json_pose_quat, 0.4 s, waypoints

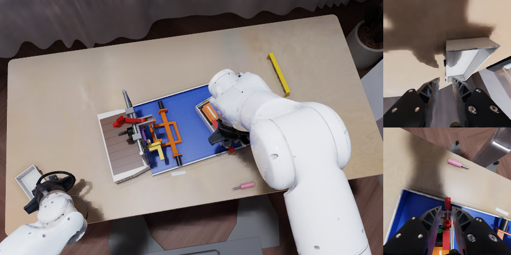R 419 -138 69, -20 -10 -97, -44 90 0, 22. L 383 428 43, 54 47 -70, -55 83 14, 23. Camera 172 15 999, 31 -4 -95, -14 -99 0
{"right": {"position": [0.419, -0.138, 0.069], "rotation": [0.111, 0.224, -0.968, 0.027], "gripper": 0.022}, "left": {"position": [0.383, 0.428, 0.043], "rotation": [0.349, -0.239, 0.890, 0.171], "gripper": 0.023}}

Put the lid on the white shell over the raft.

{"right": {"position": [0.417, -0.137, 0.069], "rotation": [0.113, 0.224, -0.968, 0.026], "gripper": 0.021}, "left": {"position": [0.400, 0.443, 0.021]}}
